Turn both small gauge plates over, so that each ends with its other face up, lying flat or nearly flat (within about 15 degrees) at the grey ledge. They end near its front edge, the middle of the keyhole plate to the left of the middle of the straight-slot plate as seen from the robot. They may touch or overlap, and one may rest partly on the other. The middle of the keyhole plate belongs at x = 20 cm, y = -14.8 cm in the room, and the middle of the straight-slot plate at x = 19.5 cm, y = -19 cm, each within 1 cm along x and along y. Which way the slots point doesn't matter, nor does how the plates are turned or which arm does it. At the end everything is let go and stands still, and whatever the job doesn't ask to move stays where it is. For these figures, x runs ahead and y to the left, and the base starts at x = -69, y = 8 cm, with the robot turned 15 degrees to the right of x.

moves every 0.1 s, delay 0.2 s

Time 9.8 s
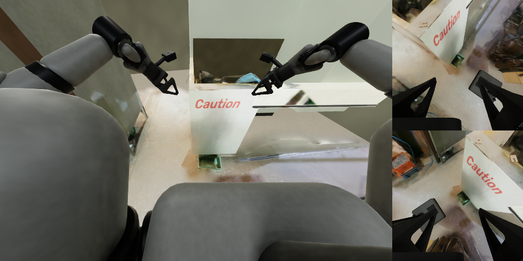C547 R573563370449579535558501582089e618532271 L477562370551578535557500418089e419533277

B519498500
B519498500
B519498500
B519498500
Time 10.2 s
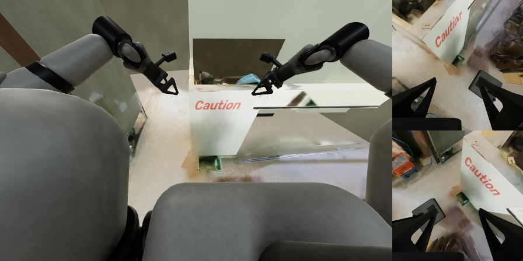C546 R571561375449579536558501582089e616530276 L474561375551578535557500418089e417531282

B519498500
B519498500
B519499500
B519499500
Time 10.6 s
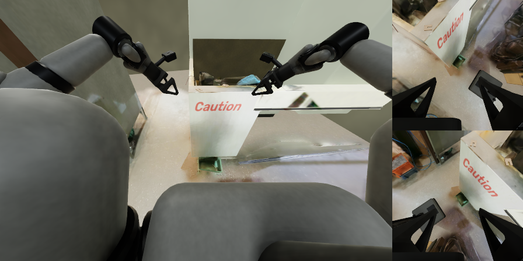C547 R569563371449579535557501582089e616533273 L473563370551578536558500419089e417534276

B519499500
B519498500
B519498500
B519498500
